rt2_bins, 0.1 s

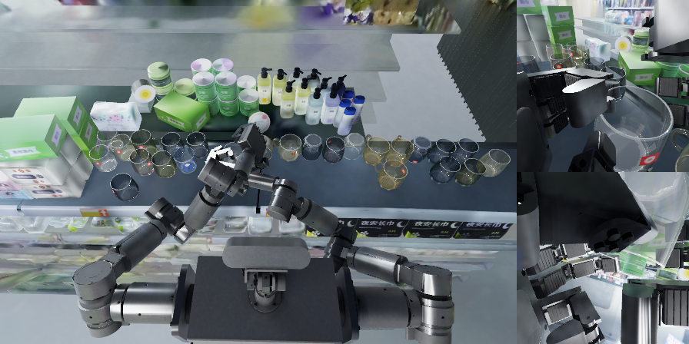R 525 112 123, 93 -27 -23, -32 -92 -21, 74, tips -59 -52 145, -86 -145 146, -54 -150 141, -6 -90 64. L 532 104 151, 4 70 -72, 100 3 9, 62, tips -57 76 133, -74 155 130, -43 164 129, -11 105 33. Camera -160 7 1013, 57 2 -82, 2 -100 -1

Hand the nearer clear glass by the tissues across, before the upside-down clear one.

0 128 128 128 128 128 128 211 128 128 128 128 128 128 128 128 128 128 128 128 128 128 128 128 128 128 187 128 128 128 128 128 128 128 128 128 128 128 128
